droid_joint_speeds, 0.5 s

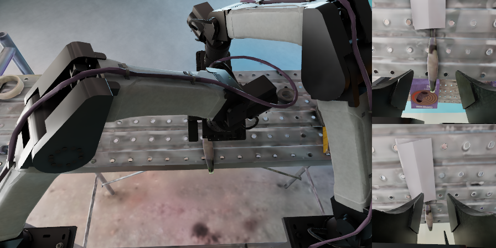R joints 30 131 104 -49 12 30, 417 -108 79, 33 -5 -94, -3 -100 4, 46. L joints -66 134 107 -49 -31 -62, 256 -90 71, 55 3 -83, 2 -100 -2, 86. Camera -82 2 598, 58 -4 -81, -4 -100 1

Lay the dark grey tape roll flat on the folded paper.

[-0.32, -0.20, -0.32, 0.17, -0.11, -0.32, 0.01, -0.01, -0.36, -0.45, 0.28, -0.13, 0.18, 0.01]
